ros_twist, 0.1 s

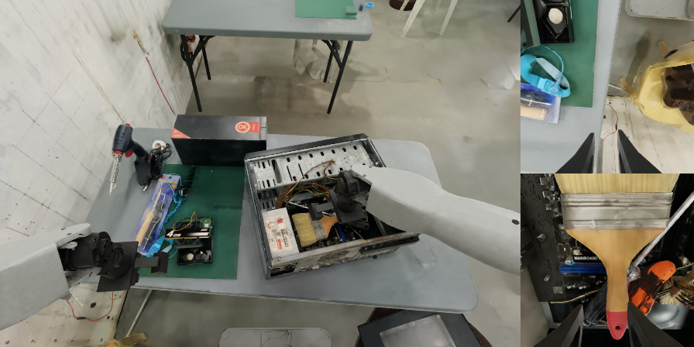R 465 -183 111, 1 -10 -100, 98 22 -1, 35. L 286 369 177, 0 1 -100, -100 -7 0, 19. Base. Head 0 58. Camera 160 59 840, 53 0 -85, 0 -100 -1

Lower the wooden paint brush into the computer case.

right_twist: {linear: {x: 0.018, y: -0.010, z: 0.247}, angular: {x: 0.00, y: 0.00, z: 0.00}}
right_gripper: {position: 0.036}
left_twist: {linear: {x: 0.000, y: 0.000, z: 0.000}, angular: {x: 0.00, y: 0.00, z: 0.00}}
left_gripper: {position: 0.020}
cmd_vel: {linear: {x: 0.000, y: 0.000}, angular: {z: 0.00}}
head: {pan: 0.00, tilt: 0.00}
